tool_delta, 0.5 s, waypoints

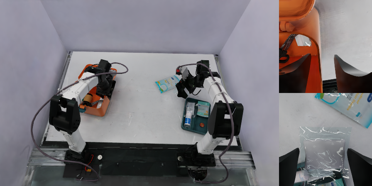R 256 858 535, -52 78 36, 58 1 82, 81. L -193 870 494, 9 97 21, 97 -4 -24, 40. Camera 978, 0 86 51, 100 0 0

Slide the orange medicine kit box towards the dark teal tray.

R500500500500500500489 L506496497505504498501
